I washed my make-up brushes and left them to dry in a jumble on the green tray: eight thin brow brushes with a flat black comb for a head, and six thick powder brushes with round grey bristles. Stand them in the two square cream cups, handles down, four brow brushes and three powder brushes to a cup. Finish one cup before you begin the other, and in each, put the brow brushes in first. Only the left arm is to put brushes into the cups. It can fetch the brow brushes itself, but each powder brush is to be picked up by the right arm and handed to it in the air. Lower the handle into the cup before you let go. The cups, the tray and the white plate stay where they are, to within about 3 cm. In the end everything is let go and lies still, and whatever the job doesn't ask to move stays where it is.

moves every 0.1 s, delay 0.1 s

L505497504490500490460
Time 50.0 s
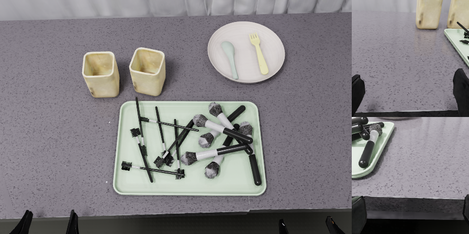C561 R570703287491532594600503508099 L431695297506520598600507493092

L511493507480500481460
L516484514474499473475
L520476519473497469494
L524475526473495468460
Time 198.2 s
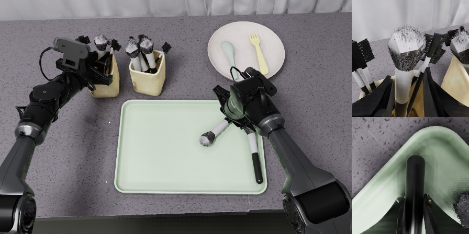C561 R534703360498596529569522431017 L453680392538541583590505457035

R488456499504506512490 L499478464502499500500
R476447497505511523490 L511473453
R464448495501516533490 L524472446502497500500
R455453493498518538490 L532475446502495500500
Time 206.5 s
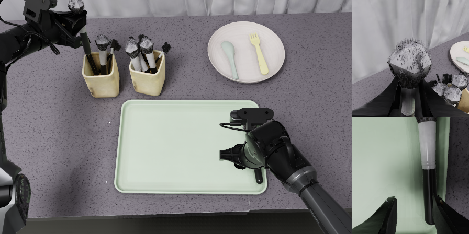C561 R542693323503598520600497501035 L449644394556538574579504438018

R516507506501496488500 L502497498
R516507506500497489500 L501498498
R515507506500498489500
R515507506500498489500
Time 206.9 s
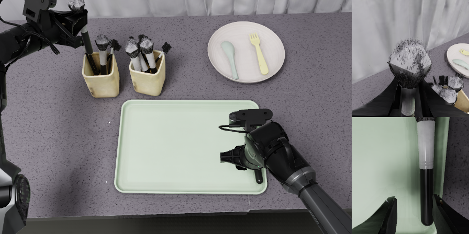C561 R543694323505598521600495503035 L450643393556538573578504438018

R514507505500498491500
R511506504500499493500
R508504502500500495500
R506502501500500497500
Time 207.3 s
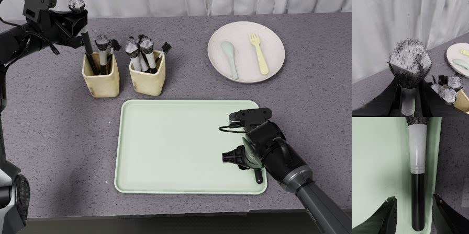C561 R545695324511597521599488505035 L450643393556538573578504438018

R503501500
hold
hold
hold
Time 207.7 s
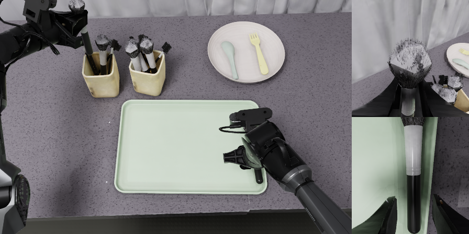C561 R546695324512597521599487505035 L450643393556538573578504438018

R502513500499500498500 L500513500
R503525501499500496500 L500527499
R502527502499500496500 L498540500
R499521504 L497546501
R498510504 L498544501501499501490
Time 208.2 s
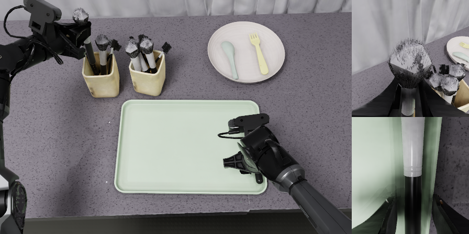C561 R547702324516597519598482506035 L450655392557539573578503437018

R498507503 L498541500
R498507502 L499538498
R498507501 L501537497
R498507501 L502531497
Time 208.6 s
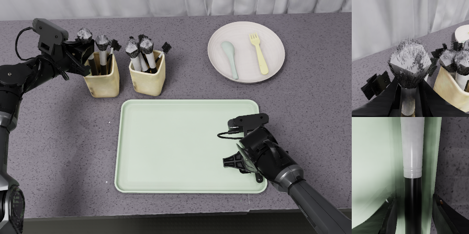C561 R547702324517597520598482506035 L448669392554539574579505439018

R498507501 L503525497500503499490
R498507501 L504518497500504499490
R498507501 L506515496499504499490
R498507501 L507512496498504499490
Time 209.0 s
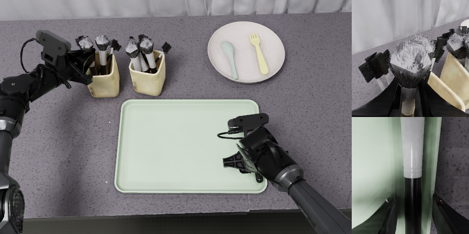C561 R547702324517597520598482506035 L447675392553538576580507441018

R498507501 L507510496498504498490
R498507501500500501464 L508507496498505498518
R498507501500500501464 L509507496498505498518
R496507500500500502479 L508507496498505499514
